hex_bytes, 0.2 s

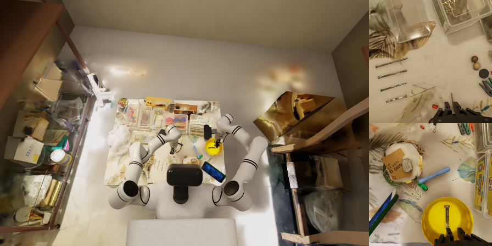R 237 1263 499, 0 100 0, 0 0 100, 17. L -41 1329 465, 0 100 0, 40 1 92, 13. Camera 1365, 2 89 46, 100 -2 0

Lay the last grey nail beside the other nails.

800800800800800800B8F7C882D8207F67ED782CA6
